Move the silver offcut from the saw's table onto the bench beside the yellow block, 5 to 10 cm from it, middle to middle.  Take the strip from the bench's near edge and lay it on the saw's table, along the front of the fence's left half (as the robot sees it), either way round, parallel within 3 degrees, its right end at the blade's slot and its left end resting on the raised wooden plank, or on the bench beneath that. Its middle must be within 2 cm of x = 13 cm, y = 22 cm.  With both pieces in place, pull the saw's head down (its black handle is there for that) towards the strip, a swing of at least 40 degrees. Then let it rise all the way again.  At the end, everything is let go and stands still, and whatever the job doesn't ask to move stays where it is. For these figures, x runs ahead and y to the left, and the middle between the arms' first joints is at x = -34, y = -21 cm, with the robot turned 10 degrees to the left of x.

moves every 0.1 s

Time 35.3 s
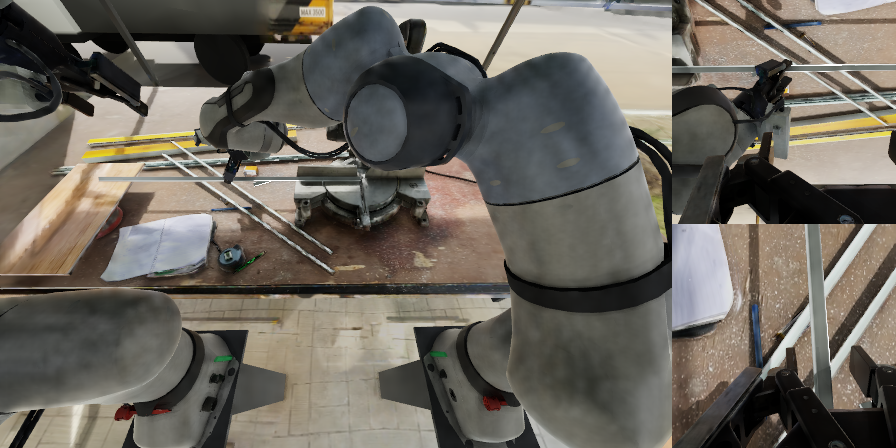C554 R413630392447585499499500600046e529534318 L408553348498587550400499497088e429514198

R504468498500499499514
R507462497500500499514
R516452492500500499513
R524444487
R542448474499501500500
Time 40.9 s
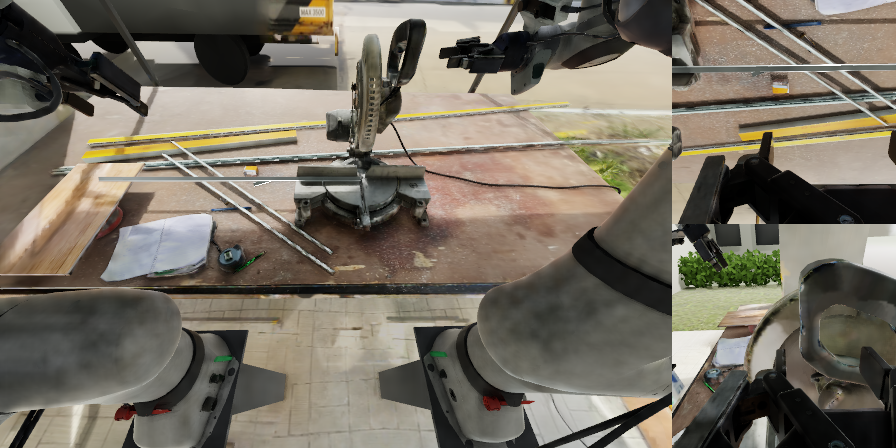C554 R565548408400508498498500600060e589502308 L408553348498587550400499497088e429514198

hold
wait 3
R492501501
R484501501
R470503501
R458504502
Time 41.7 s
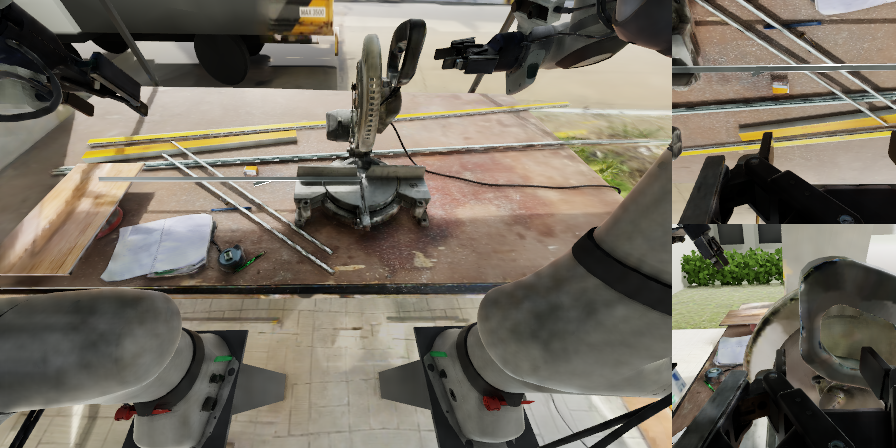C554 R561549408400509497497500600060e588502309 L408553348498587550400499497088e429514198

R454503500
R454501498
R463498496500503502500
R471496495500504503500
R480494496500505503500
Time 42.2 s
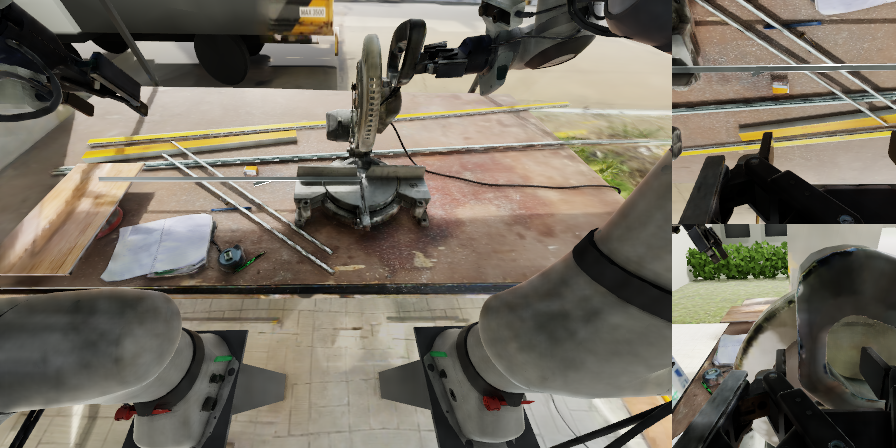C554 R546552409401511494494500600060e584501308 L408553348498587550400499497088e429514198

R486493497500505503500
R491493497500505503460
R494492498500504503460
R495493498500504503460
R495493498500504503460
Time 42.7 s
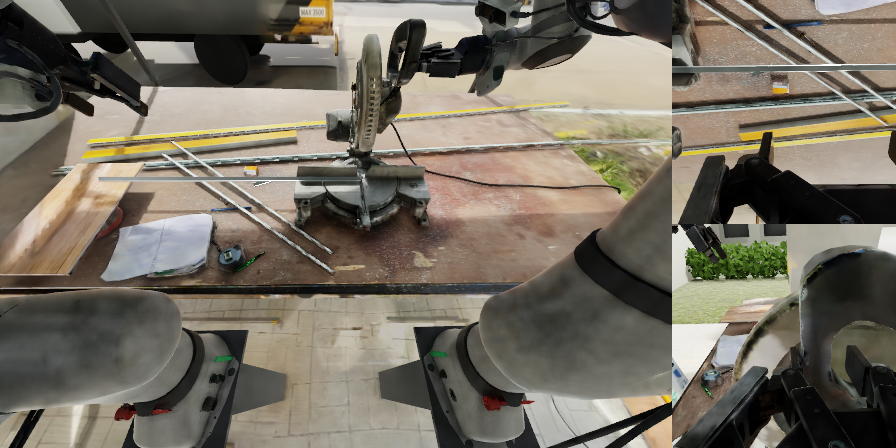C554 R544552408401511494494500600039e583500306 L408553348498587550400499497088e429514198

R495493499500504503460
R495493499500504503460
R495493499500504503460
R496493499500503503490
R496494498
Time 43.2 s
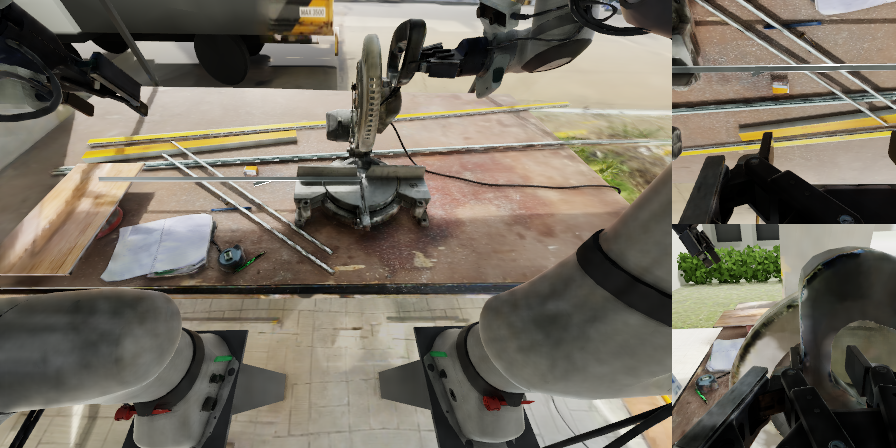C554 R544551409400510498498501600039e583499305 L408553348498587550400499497088e429514198

R496494498
R496494498
R496494498
R496494498
R496494498
R496494498
R496494498
R496494498
R496494498
R496494498
R496495495
R496496492
R496497485501499501490
R496499477502499501490
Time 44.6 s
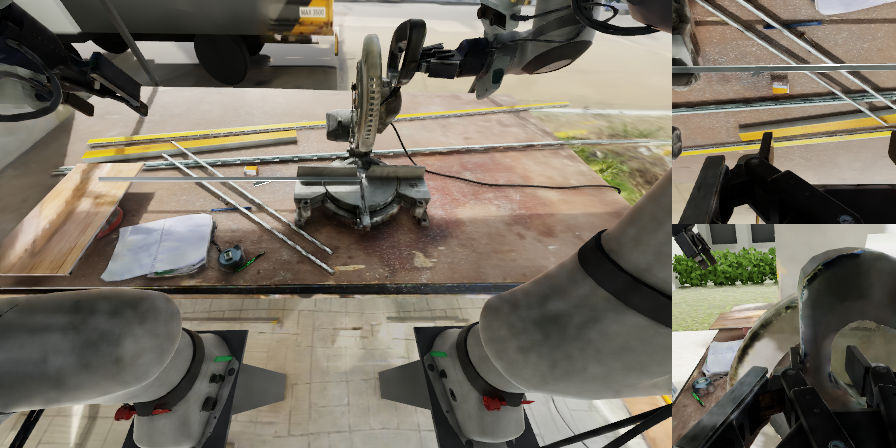C554 R544551409400509500500500600039e583498304 L408553348498587550400499497088e429514198

R496503467505498501490
R497507456506497501490
R497512442510495501490
R497518429513494501490
R498525419516493500490
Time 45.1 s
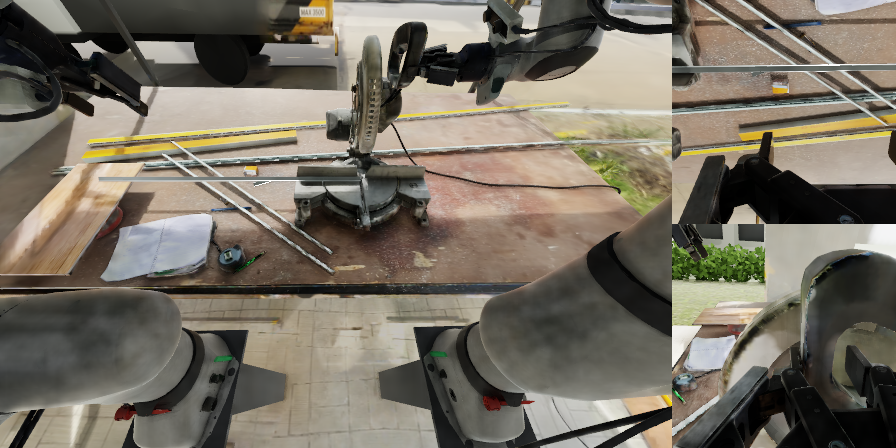C554 R544552404401508506506489599039e583495297 L408553348498587550400499497088e429514198

R498531412518492500490
R498538410519491499490
R498543410519491498490
R499548412519491497490
R499553415520491497490
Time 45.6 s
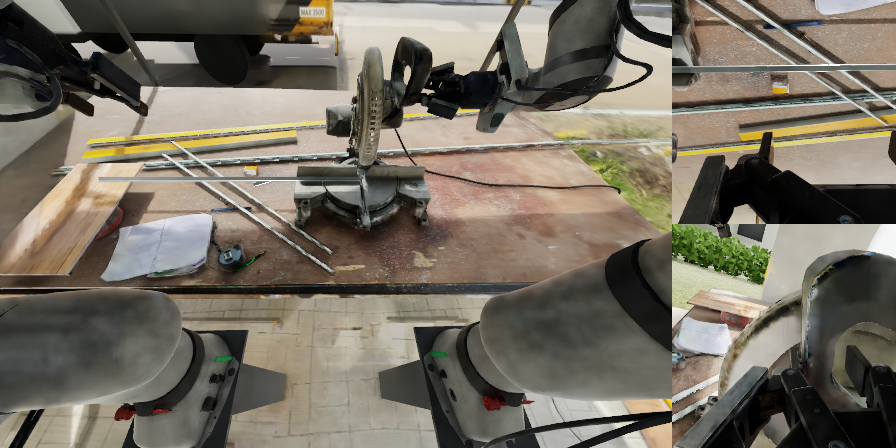C554 R544559387401505509507464593039e584491286 L408553348498587550400499497088e429514198

R499557418520491496490
R500561421520491496490
R500566425519492495490
R500569429519492495490
R500571435518492495490
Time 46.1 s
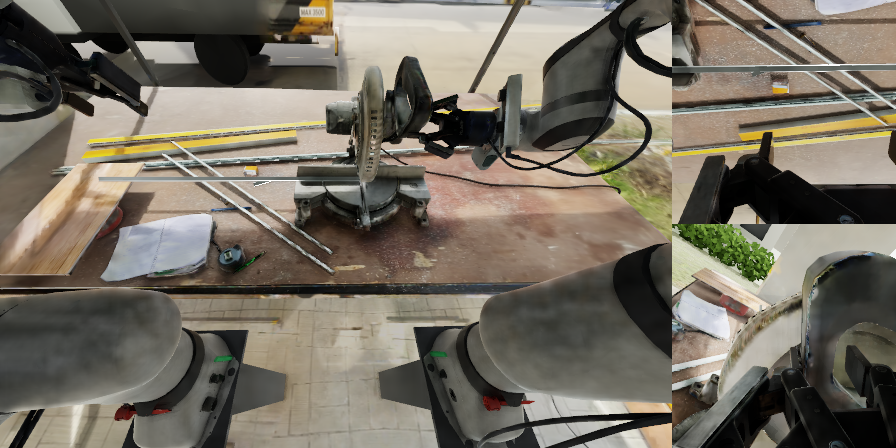C554 R544572371401502510507440580039e585489281 L408553348498587550400499497088e429514198

R501571440517492494490
R501568448514492494490
R501564454512492494490
R502558460508492495490
R502553465506492495490
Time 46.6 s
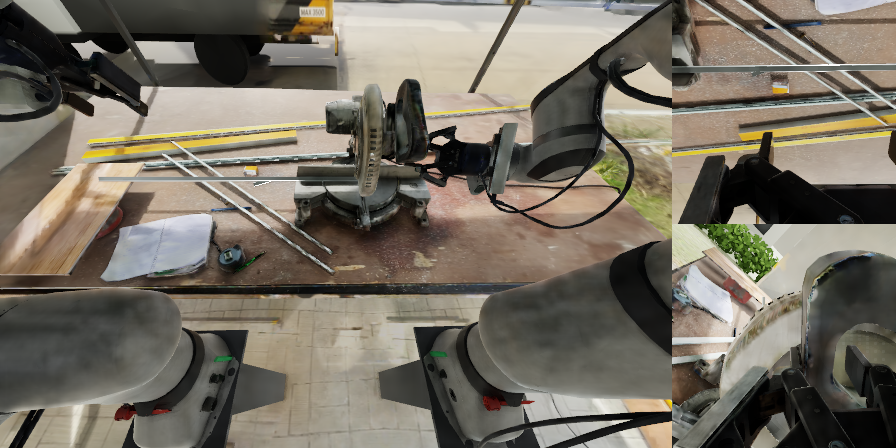C554 R544583362401501511507426566039e586490283 L408553348498587550400499497088e429514198

R502545470503492495490
R502540474500492495490
R502536476499492495490
R502535477498492495490
R502535477498492495490
R502535477498492495490
R502535477498492495490
R502535477498492495490
R502531478496492495490
R502527480495492495490
R502519484491492495490
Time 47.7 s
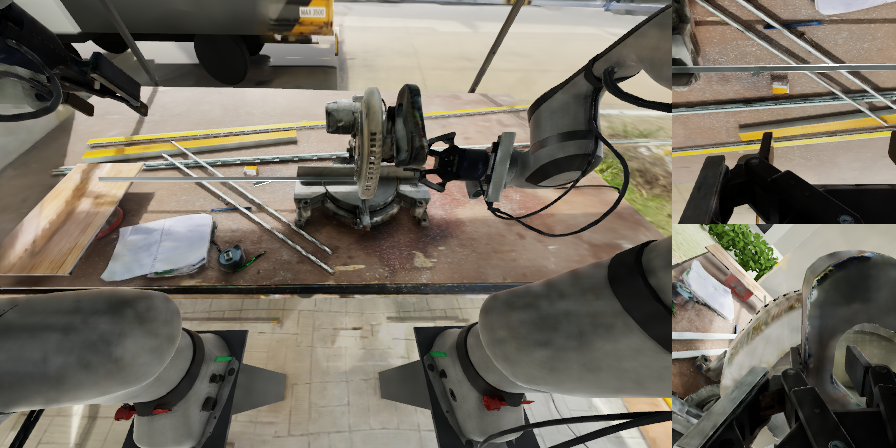C554 R544585361401501512506424564039e586490284 L408553348498587550400499497088e429514198

R502510488488492496490
R502498496482492496490
R502489501479492496490
R501482508475492496490
R501477512473492496490
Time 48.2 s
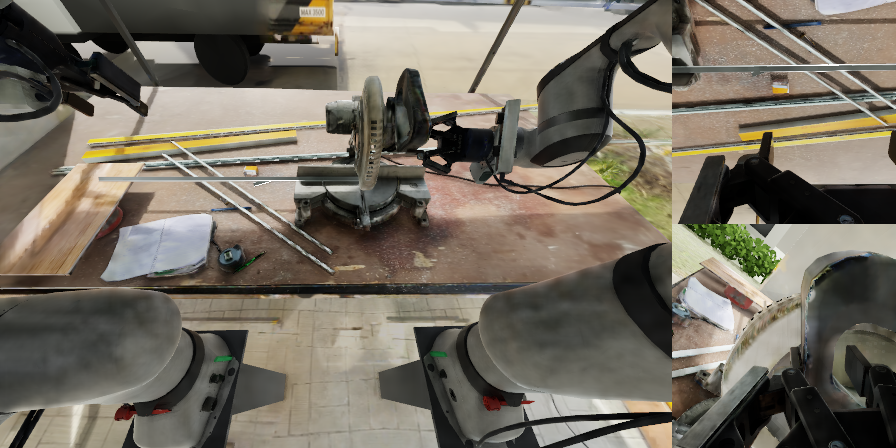C554 R544575368401503510506436577039e585489281 L408553348498587550400499497088e429514198

R500474518471492496490
R500472521470492497490
R500473525470492498490
R499473528470492499490
R499475531470492501490
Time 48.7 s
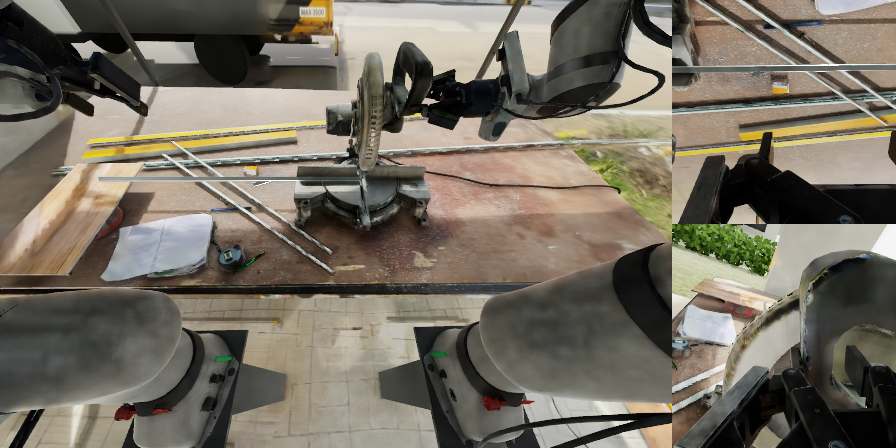C554 R544560385401509509505465594039e584490283 L408553348498587550400499497088e429514198

R498475534470491502490
R498479534472491503490
R498482532475490503490
R498486525481489503490
R498490519486489503490
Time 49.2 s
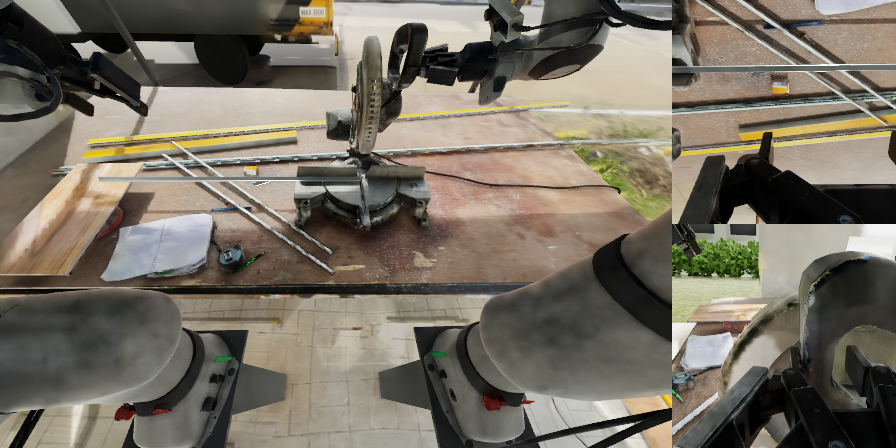C554 R544551407401511509508494599039e583494295 L408553348498587550400499497088e429514198

R498493508491488503490
R498496499494488503490
R498497498496490502490
R498497498496492501490
R498498498497493501490
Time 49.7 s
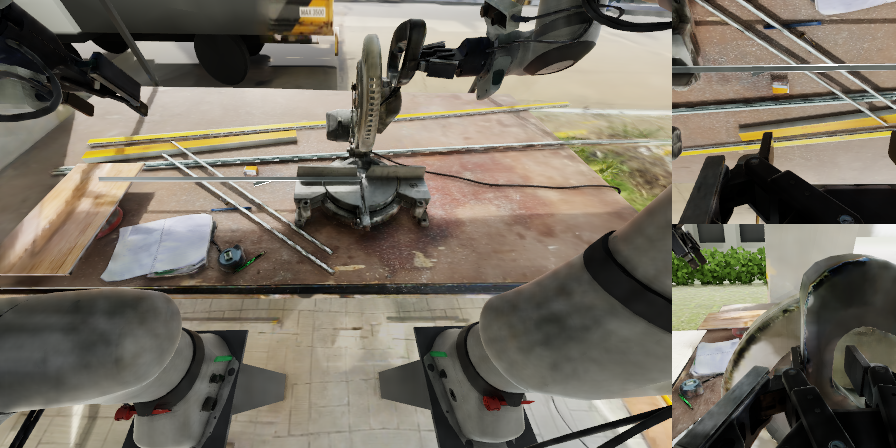C554 R544551409401509505504497600038e583496301 L408553348498587550400499497088e429514198

R497498498497493501490
R497498498497493501490
R497498498497493501490
R497498498497493501490
R497498498497493501490
R497498498497493501520
R497498498497493501520
R497498498497493501520
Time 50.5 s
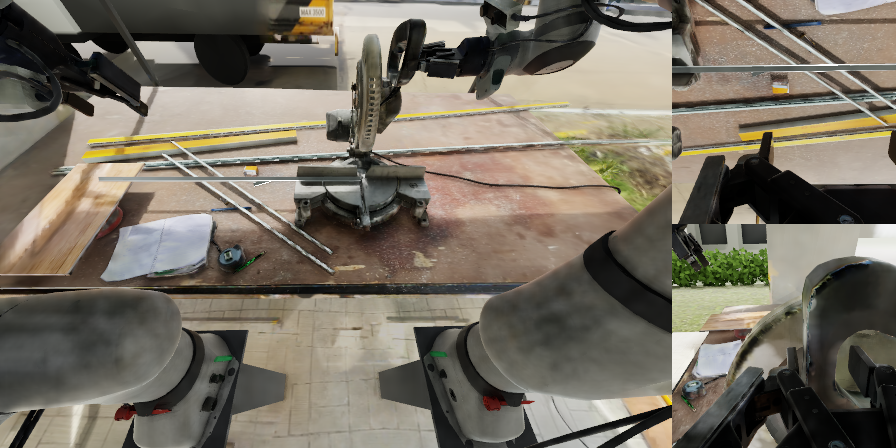C554 R543550408400508503503499600050e583497301 L408553348498587550400499497088e429514198

R499499500497494500513
R504503504499496499500
R508506505500497498500
R508507503
R506505501
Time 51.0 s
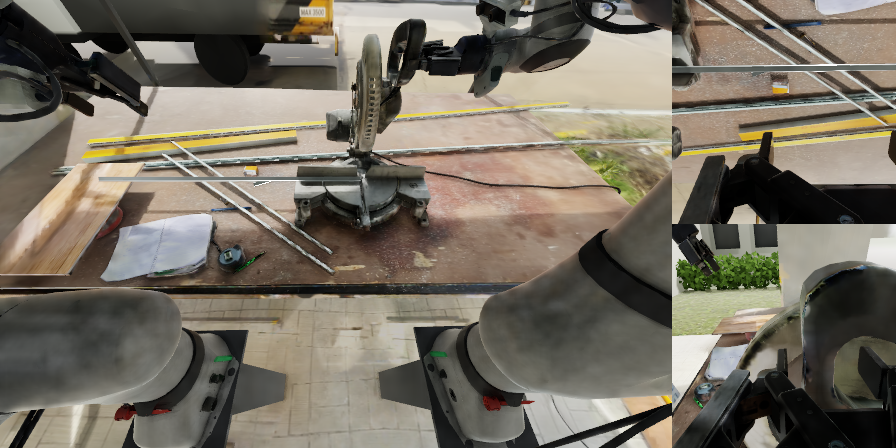C554 R543550408400507498498501600058e583498304 L408553348498587550400499497088e429514198

R503502499
R500499498
R498498497
R505498497
R512498498
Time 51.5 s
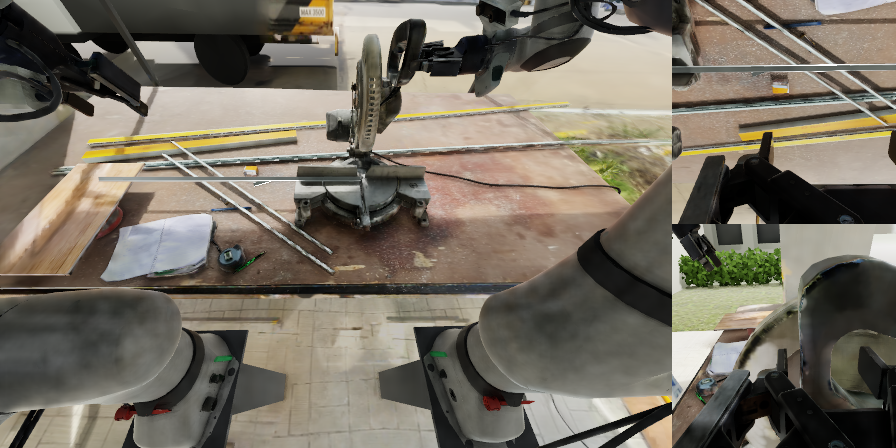C554 R544550409400509497497501600058e584499305 L408553348498587550400499497088e429514198

R531496498
R546494499
R554495501
R556497503
R542500504
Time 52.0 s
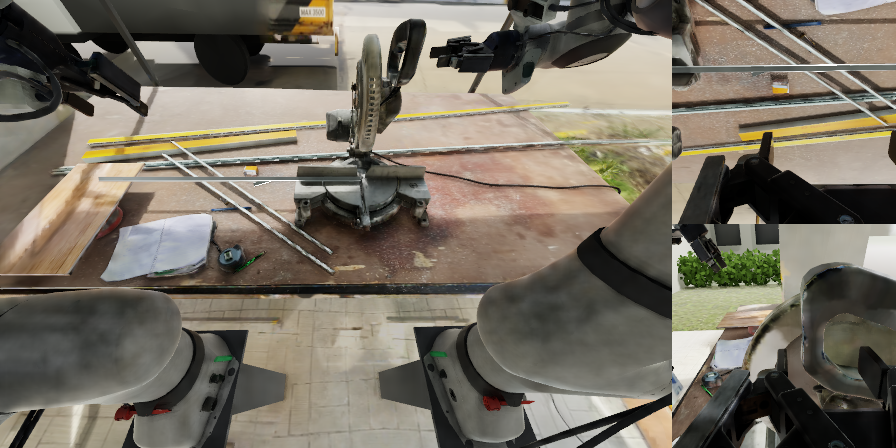C554 R561547407400508498498500600058e588500306 L408553348498587550400499497088e429514198

R528502504
R513503504
R504503504
R500502503
R500501502
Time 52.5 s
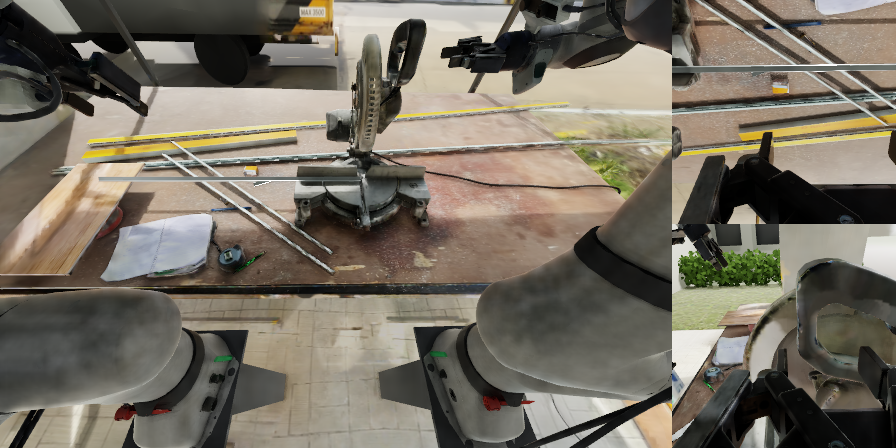C554 R566548408400508498498500600058e590502309 L408553348498587550400499497088e429514198

hold
hold
hold
hold
hold
hold
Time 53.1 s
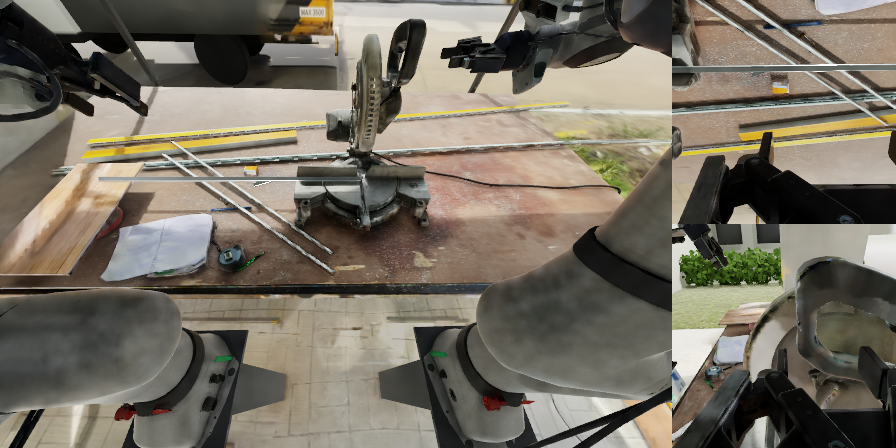C554 R566548408400509498498500600058e590503309 L408553348498587550400499497088e429514198

hold
hold
hold
hold
hold
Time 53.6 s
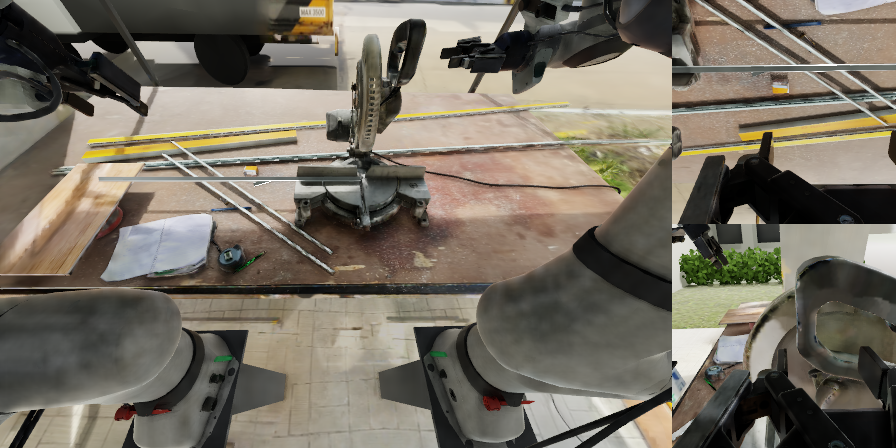C554 R566548408400509497498500600058e590503309 L408553348498587550400499497088e429514198

hold
hold
hold
hold
hold
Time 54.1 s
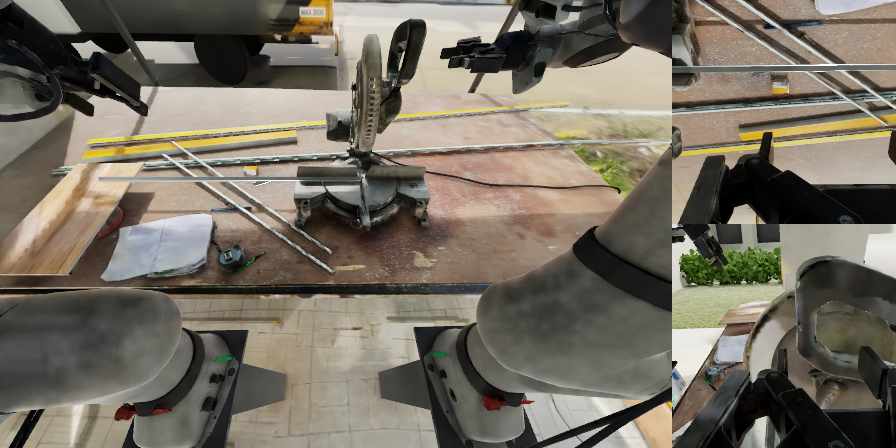C554 R566548408400509497498500600058e590503309 L408553348498587550400499497088e429514198

hold
hold
hold
hold
hold
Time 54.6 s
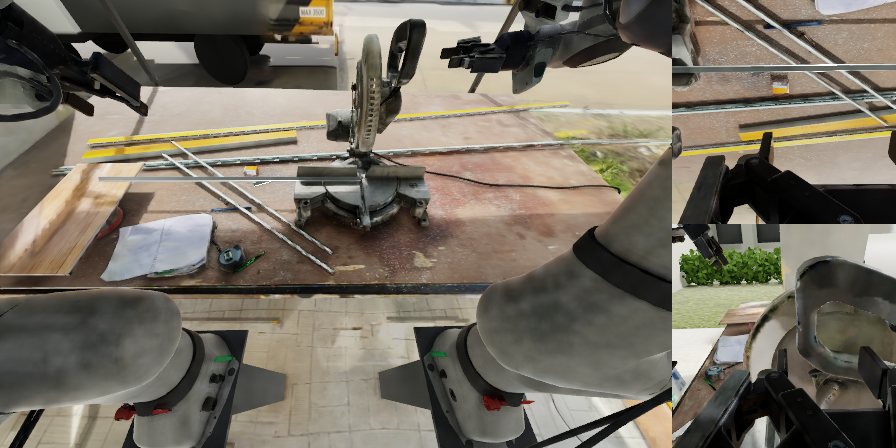C554 R566548408400509497498500600058e590503309 L408553348498587550400499497088e429514198

done
